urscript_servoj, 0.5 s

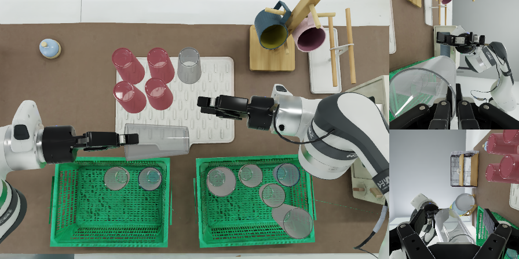R joints -16 7 32 -118 96 116 -36, 572 -36 300, 16 98 -12, 1 -12 -99, 87. L joints -26 -12 12 -130 -83 110 25, 490 106 337, 8 -97 -22, 2 -22 97, 7. Camera 453 -16 879, 11 -2 -99, -1 -100 2
servoj([-0.2819, 0.1182, 0.5543, -2.0590, 1.6749, 2.0275, -0.6301]) # right
rq_move(1) # right
servoj([-0.4508, -0.2134, 0.2048, -2.2708, -1.4511, 1.9164, 0.4374]) # left
rq_move(235) # left

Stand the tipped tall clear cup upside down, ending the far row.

servoj([-0.3070, 0.0525, 0.5535, -2.1910, 1.8284, 1.9230, -0.7224]) # right
rq_move(0) # right
servoj([-0.4534, -0.0834, 0.2348, -2.2023, -1.6116, 1.8089, 0.5496]) # left
rq_move(254) # left
